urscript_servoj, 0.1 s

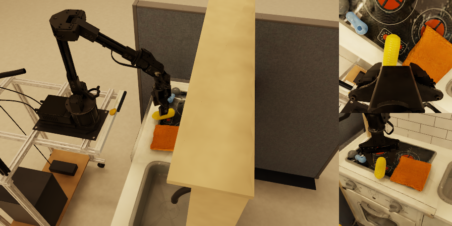R joints 9 2 33 2 53 -28, 260 38 70, 3 0 -100, 58 -82 2, 49. Camera 399 -572 753, -11 65 -75, 98 18 1
servoj([0.1537, 0.0355, 0.5677, 0.0317, 0.9174, -0.4873])
rq_move(33)

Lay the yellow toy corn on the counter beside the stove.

servoj([0.1746, 0.0323, 0.5756, 0.0319, 0.9230, -0.4225])
rq_move(35)
